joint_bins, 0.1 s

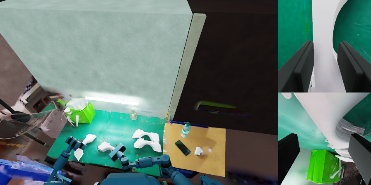R joints 141 -113 -10 67 10 -62 61, 430 198 84, 57 44 -69, -70 70 -14, 58. L joints -101 -64 112 -118 -19 107 -5, 461 519 78, 23 8 -97, -40 -90 -18, 25. Camera -45 -48 1334, 69 0 -72, -2 -100 -1

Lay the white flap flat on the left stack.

130 128 127 128 129 128 129 205 128 128 128 129 128 128 128 33
